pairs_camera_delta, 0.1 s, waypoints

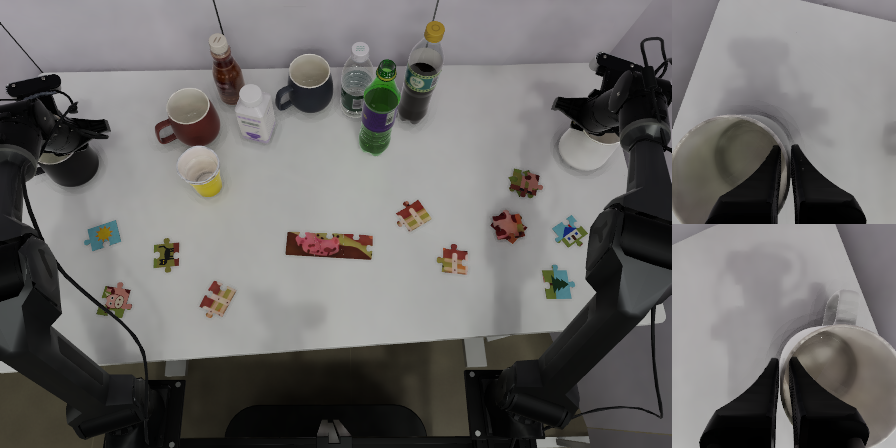R 454 -190 900, 10 -4 99, 94 33 -8, 7. L -465 -152 873, -15 -7 99, 95 -28 13, 8. Camera 848, 2 -35 -94

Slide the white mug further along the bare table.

R: position x=+2 y=-27 z=+6 rotation rx=+1.5 ry=+0.6 rz=-2.0 grip=-7 | L: position x=+0 y=+1 z=+0 rotation rx=-0.2 ry=+0.0 rz=+0.0 grip=-7
